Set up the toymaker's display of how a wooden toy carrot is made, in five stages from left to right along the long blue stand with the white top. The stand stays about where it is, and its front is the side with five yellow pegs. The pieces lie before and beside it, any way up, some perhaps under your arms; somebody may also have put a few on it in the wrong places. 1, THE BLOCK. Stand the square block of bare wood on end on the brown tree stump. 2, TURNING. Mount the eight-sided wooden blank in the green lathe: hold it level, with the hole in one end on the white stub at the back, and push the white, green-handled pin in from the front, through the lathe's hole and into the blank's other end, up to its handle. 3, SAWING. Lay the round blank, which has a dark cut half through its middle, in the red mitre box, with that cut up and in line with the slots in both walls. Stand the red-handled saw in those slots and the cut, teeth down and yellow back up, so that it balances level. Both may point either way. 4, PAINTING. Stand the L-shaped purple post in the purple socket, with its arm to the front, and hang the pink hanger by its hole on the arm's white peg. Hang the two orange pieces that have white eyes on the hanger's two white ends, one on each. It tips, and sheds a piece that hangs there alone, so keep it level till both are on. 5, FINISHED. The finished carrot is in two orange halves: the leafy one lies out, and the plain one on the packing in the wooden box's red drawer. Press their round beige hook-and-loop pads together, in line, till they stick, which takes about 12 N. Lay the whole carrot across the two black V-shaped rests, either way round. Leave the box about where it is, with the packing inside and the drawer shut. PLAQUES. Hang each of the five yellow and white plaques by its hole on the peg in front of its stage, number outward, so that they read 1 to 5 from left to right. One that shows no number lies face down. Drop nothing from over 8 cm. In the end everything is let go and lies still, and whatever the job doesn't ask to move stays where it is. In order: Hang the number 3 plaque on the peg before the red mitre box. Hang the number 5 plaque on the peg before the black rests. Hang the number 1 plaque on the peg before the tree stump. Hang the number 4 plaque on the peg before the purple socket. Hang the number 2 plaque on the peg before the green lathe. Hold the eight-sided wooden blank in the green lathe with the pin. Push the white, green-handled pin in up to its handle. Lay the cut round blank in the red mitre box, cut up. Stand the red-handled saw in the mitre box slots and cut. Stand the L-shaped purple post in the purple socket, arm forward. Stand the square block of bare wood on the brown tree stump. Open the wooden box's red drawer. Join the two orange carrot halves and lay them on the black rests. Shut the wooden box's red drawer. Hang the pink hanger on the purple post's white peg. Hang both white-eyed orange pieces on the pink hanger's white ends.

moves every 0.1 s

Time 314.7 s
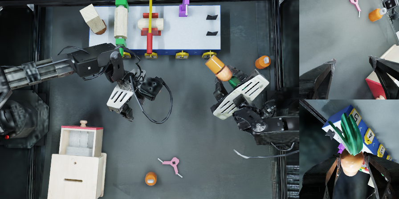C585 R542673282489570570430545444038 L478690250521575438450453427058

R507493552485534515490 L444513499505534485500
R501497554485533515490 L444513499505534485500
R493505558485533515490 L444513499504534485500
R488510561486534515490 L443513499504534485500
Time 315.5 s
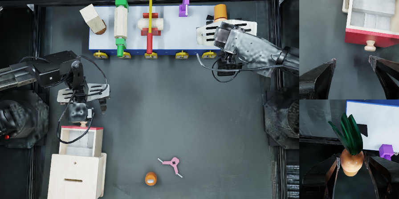C585 R541681317509588546401512498038 L441697248501582442400496492058

R489515510498504504490 L464520489502519494500
R491510505500502503490 L474521486501512498500
R492503503 L484518487499506501500
R493502502 L490515487499503502500
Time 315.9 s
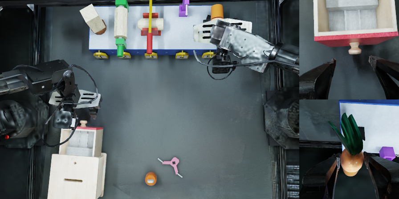C585 R540684319509589545400509501038 L434702246499584445400502506058

R494500501 L493511491498501503500
R495500502 L494508493498501503500
R496501502 L494506495498501503500
R495500501 L494506496498500503500
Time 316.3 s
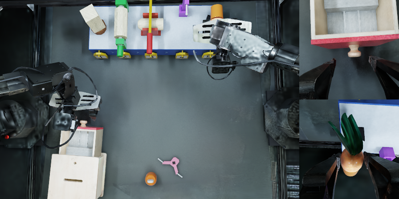C585 R539685319509589545400509501038 L434703245499584445400503506058

R496500500 L495506495498500504500
R496498501 L495505496498500503500
R497498501 L496504496498501503500
R497499500 L497503498
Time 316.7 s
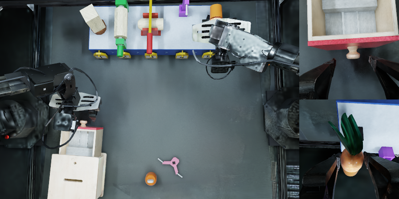C585 R539684319508589545400509501038 L433704244497583444400501507058

R498499500 L498502499
R498499500
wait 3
L500499497
R500501500 L500499494
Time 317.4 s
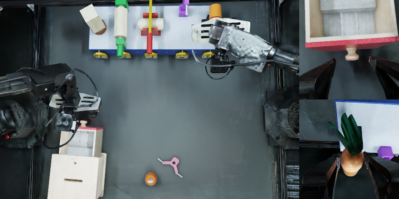C585 R538684319508589545400509501038 L432704243496583444400500508058

R499504499 L499499485
R499506500 L499499478
R500509499 L498499471
R501510500 L498499467
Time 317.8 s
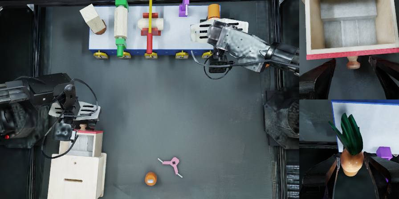C585 R537685320507589546400507501038 L432704236495583444400500508058

R503512498 L497499465
R504513497 L498498465
R504512497 L497498467
R505509498 L498498469
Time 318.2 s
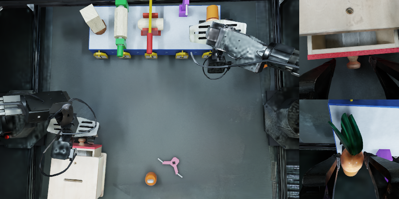C585 R537688320507589546400507501038 L431704224495583444400500508058

R506508497 L498499474
R505506498 L498499479
R505505497 L499499485
R505505498 L499500490
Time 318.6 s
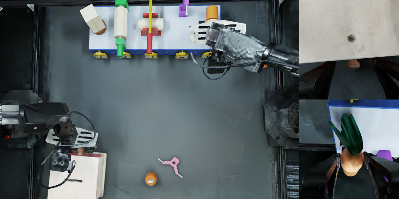C585 R537688320507589546400507500038 L431703217495582444400500509058

R504504497 L499500493
R504503498 L500500496
R503502499 L500499497
L499499497
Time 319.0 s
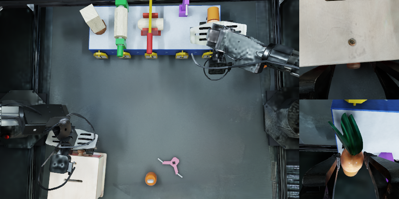C585 R538689319508589545400508500038 L431704216496583444400500508058

L500499497
L500499497
L500499497
L499500498
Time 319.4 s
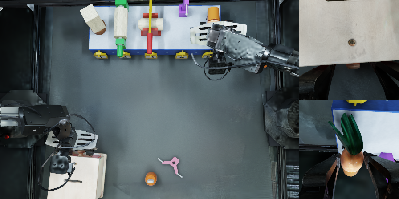C585 R538689319508589545400509500038 L431703215496583444400500508058

hold
hold
hold
hold
R500500500500500500524 L504498503499499499500
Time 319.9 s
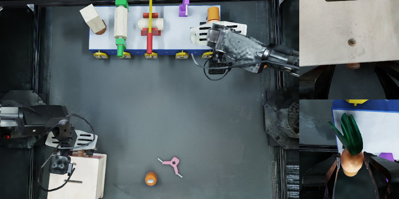C585 R538689319508589545400509500041 L431703215496582443400500507058

R500500500500500500524 L508497507500499498500
R500499500500500500517 L508493516
L508491524
L510484530
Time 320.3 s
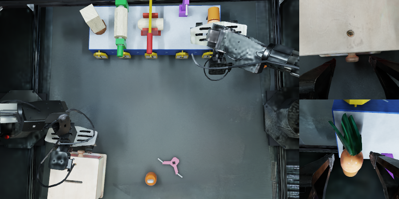C585 R538690319508589545400509500060 L431702219496582443400500507058

L510479532
R497492502501500502500 L508480527
R494484502502500503500 L506484521
R493476499502500504500 L503492513501500499500
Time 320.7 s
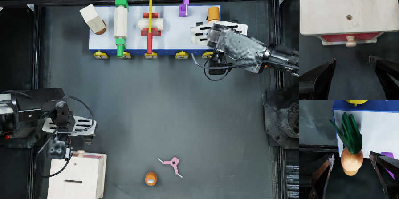C585 R538688319508589545400508501060 L431696226496582443400500507058

R493473494502499503500 L500498508501500500500
R491470484500500503500 L501500506
R489469475498501503500 L502500505
R486478461494504504487 L502500505
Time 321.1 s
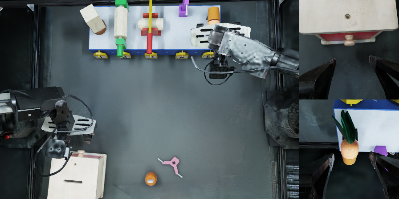C585 R537680313507590543400507503058 L431696226496582443400499507058

R484488449490507505487 L502500506
R480498437487509506492 L502500506
R478503430485511507500 L502499504
R477506427484512508500 L502499503
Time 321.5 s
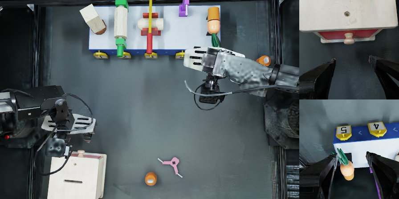C585 R532681291507596528401503515048 L431696227496582443400499507058

R476507427484512508500 L502499501
R476510428484512508500 L503499501
R477513427484512508500 L502499501
R477516426484512507500
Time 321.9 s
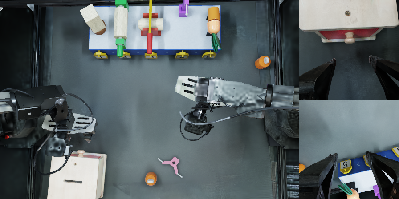C585 R524685267500600509405497531048 L431696228496582444400500507058

R479520426483512506500
R479522427483512506500
R479523428483512507500
R480524428484512507500
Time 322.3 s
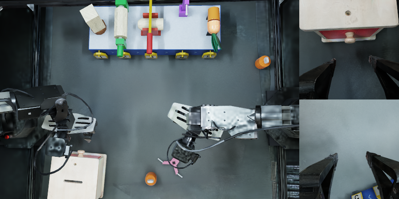C585 R518691242492599490411497545048 L431696228496582444400500507058

R480525428484512507500
R482524433485511506500
R484523439486511505500
R489518455489509504500
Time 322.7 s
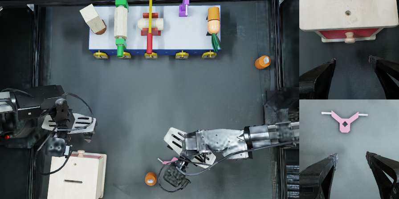C585 R512699220483595475418500557048 L431696228496582444400500507058

R491513469493506503500
R496507484496504501500
R497503492
R499502497
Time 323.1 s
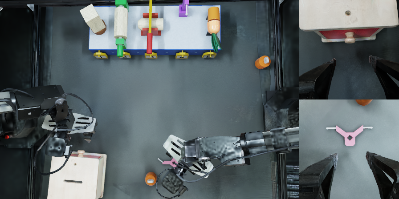C585 R511702215481594472420501560048 L431696228496582444400500507058

R499501498
R500501498
R500501498
R500501499
R500501499
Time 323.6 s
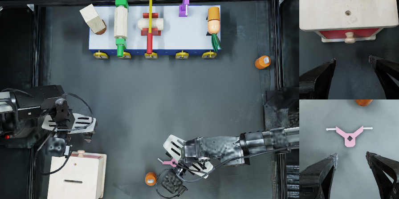C585 R511702215480594471420502560048 L431696228496582444400500507058

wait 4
R499504499
R497507497
R496517494
R494523492
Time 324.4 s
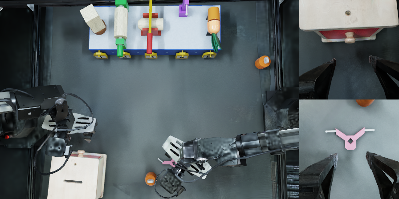C585 R510706213481594471421502561048 L431696228496582444400500507058

R494525492
R495524493
R496516495
R497510497
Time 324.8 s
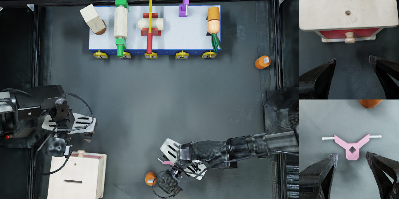C585 R508713211481594471421502561048 L431696228496582444400500507058

R498505498
R499502500
hold
hold
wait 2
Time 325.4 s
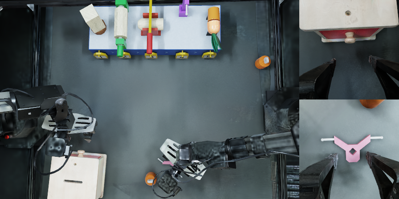C585 R508714211481594471421502561048 L431696228496582444400500507058

hold
hold
hold
hold
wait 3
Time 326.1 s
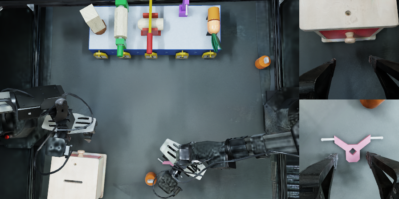C585 R508714211481594471420502561048 L431696228496582444400500507058

R499499500501499500465
R499499500501499500465
R499499499500500501477
R497498500500500501490
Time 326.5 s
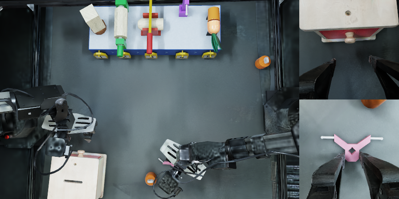C585 R508714211481594472420502560023 L431696228496582444400500507058

R498499500500500500490
R499500500500500500490
hold
R498499501
R499495500
R498490500
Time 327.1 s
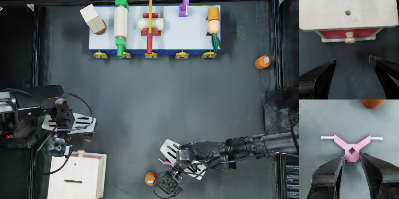C585 R508714211481594472420502560023 L431696228496582444400500507058

R498480501
R498471500
R497472501
R498477501
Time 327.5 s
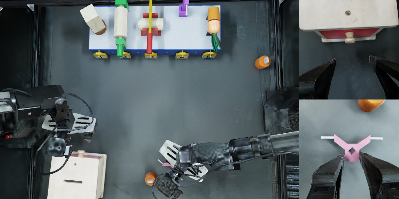C585 R508708211482594472420502559023 L431696228496582444400500507058

R498486501
R498491501
R498494501
R498494501
R498495501
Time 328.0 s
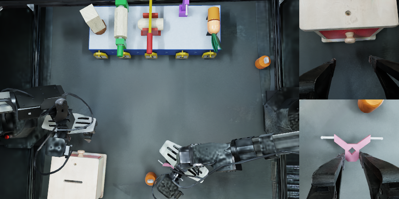C585 R508706211482594472420502559023 L431696228496582444400500507058

R497495501
R498496501
R499497501
hold
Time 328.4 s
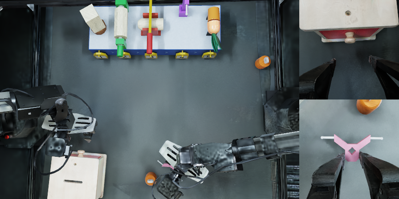C585 R508705211481594472420502560023 L431696228496582444400500507058

hold
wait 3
R501498505502499499490
R502496511505498498490
R502489527511496496490
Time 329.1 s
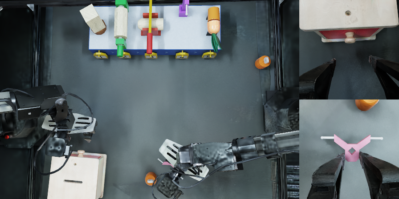C585 R508704213483595475419501558023 L431696228496582444400500507058

R503483540517493494490
R505479555522492492490
R505475564526491491490
R506472569528491490490
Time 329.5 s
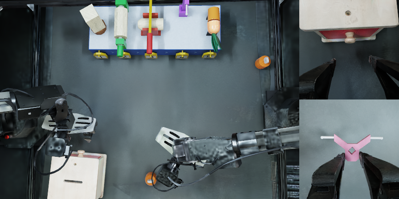C585 R510696232493600500413494549023 L431696228496582444400500507058

R506471570529491489490
R506472569529490489490
R506471569529490489490
R506472570529490489490
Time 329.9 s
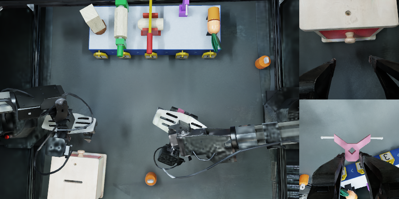C585 R511686256502594533407490536023 L431696228496582444400500507058

R505472570529490489490
R506472570529490488490
R506472570529491488490
R506471570529491488490
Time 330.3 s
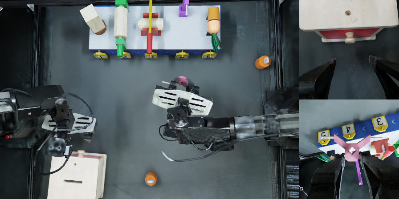C585 R512675279506577563403490522023 L431696228496582444400500507058

R506472570530490488490
R508474569530490486490
R508474567529490486490
R507478560525491488490
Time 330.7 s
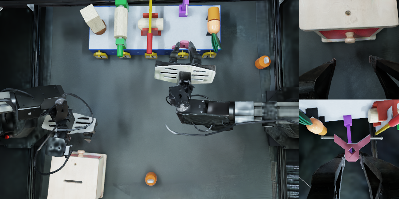C585 R513665302506551586401496509023 L431696228496582444400500507058

R507482553521492489490
R505489539515495491490
R503495527510496493490
R502499515505498495490
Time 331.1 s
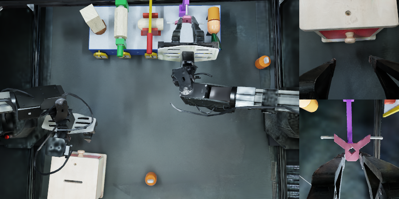C585 R515660316504537593400500504023 L431696228496582444400500507058

R501504508502498495490
R501505504502499496490
R501505502502499496490
R501506501501499496490
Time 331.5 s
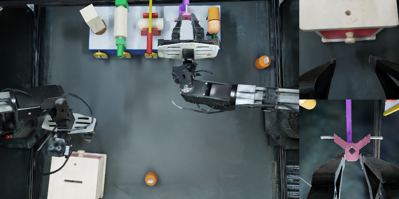C585 R514659317504536593400501504023 L431696228496582444400500507058

R501506501501499496490
R501506501501499496490
R501505501501500496490
R500505500
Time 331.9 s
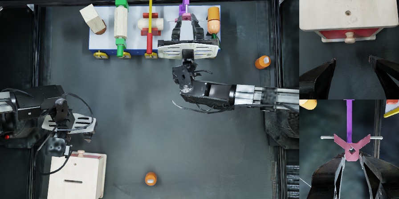C585 R515660317504535593400503503023 L431696228496582444400500507058

R501502500
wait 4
R499501499
R500501499
R500502498499500501490
R500502498
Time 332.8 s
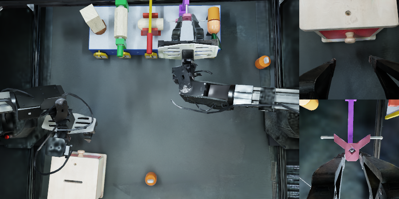C585 R515661317505535593400505503023 L431696228496582444400500507058

R500501498
R500501498
hold
hold
R498499498
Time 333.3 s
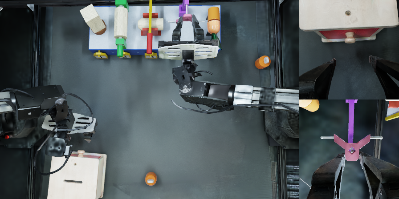C585 R515662317505536593400505503023 L431696228496582444400500507058

R499498498
R499499499
R500498499
hold
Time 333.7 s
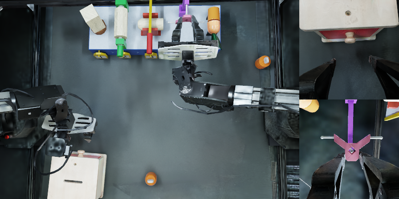C585 R515662317505536593400504503023 L431696228496582444400500507058

hold
R500498501
R499498500
R500496501
R499495502502500500490
R499494502
R499495503
R499495502
R500497502
R499496502
R499496502
R500496501
R500497501
R499497501
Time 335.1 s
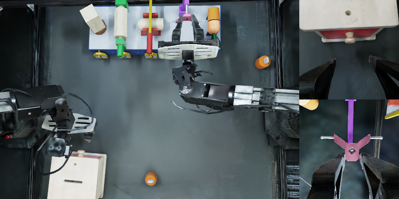C585 R515661317505534594400504503023 L431696228496582444400500507058

R499498502
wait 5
R501501500
R501501500
R502502502
R501502502
